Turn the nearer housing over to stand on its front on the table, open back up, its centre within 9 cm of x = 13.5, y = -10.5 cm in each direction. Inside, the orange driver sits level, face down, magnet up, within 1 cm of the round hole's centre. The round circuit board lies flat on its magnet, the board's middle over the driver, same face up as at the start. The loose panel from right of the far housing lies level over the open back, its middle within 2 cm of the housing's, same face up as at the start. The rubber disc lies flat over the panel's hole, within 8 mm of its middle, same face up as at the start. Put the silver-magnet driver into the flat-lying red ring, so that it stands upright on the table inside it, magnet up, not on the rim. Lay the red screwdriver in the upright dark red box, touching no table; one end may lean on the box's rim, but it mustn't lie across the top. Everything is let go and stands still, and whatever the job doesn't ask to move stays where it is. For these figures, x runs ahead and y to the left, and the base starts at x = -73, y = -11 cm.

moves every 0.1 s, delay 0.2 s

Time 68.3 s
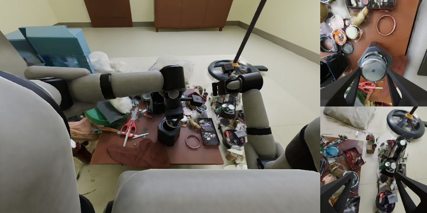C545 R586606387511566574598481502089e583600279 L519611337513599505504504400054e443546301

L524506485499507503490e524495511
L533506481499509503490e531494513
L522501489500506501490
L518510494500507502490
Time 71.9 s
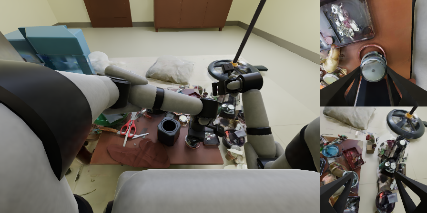C545 R586606387511566574598481502089e583600279 L543638330501600500474500403054e472550310

L509504499500501496490
L507504500501500497490
L501505502499500492490
L498505503497500486490
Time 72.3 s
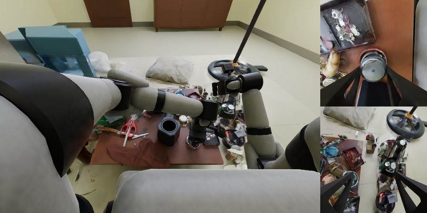C545 R586606387511566574598481502089e583600279 L545640329503600499473500404054e472552309

L493506505497498484490
L492507505497498484490
L496505501498499490490
L498503502500499497490
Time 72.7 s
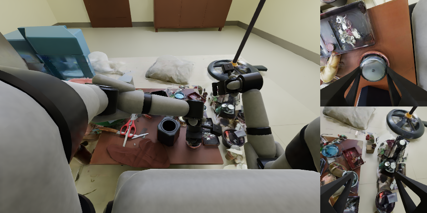C545 R586606387511566574598481502089e583600279 L545642329522597494473500404054e463555308

L500503502
L500502502
L500502501
L500502501
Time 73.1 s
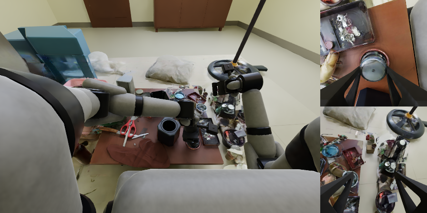C545 R586606387511566574598481502089e583600279 L543643329527596493473500404054e458556306

L501502501
L501502501
L501502501
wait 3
L500502500500499500514
L500502500500499500512
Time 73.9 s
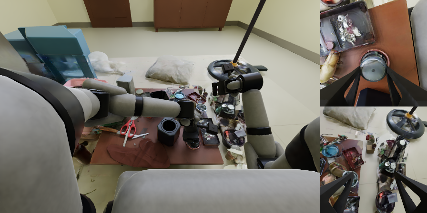C545 R586606387511566574598481502089e583600279 L544643330527596493473501404054e458556306

L500502500500500500508
hold
hold
hold
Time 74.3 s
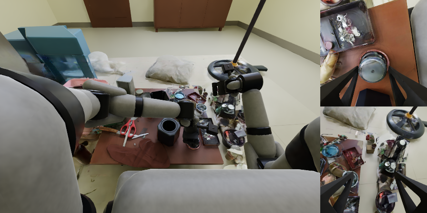C545 R586606387511566574598481502089e583600279 L544643329527596493474501403064e458556306

L500485500
L500469500
L486460503502501499500
L467463507502501499500
L454468509501500500462
L455467510502500500462
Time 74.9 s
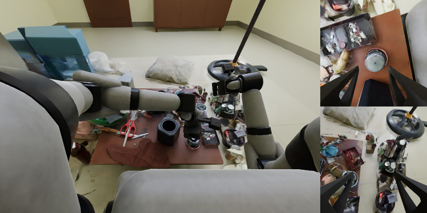C545 R586606387511566574598481502089e583600279 L541632331528596496472504404064e454549305

L462472509502501500477
L466479509
L469483509501500500500
L470486511502501499500
